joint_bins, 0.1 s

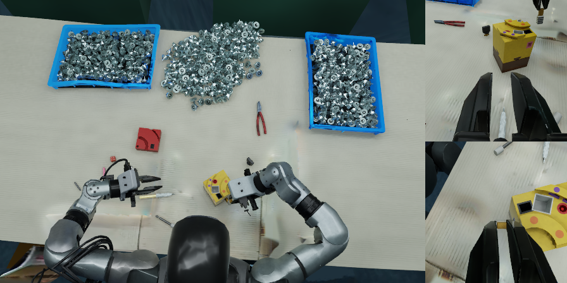R joints -67 -67 51 -13 36 17 76, 209 -63 137, -31 60 -73, 92 38 -8, 8. L joints -53 100 -79 -4 -76 -33 -55, 235 152 150, 25 -91 -33, -96 -27 0, 17. Camera 42 -8 1158, 31 1 -95, 7 -100 1

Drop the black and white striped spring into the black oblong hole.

119 140 133 134 119 127 132 0 128 128 128 128 128 128 128 51
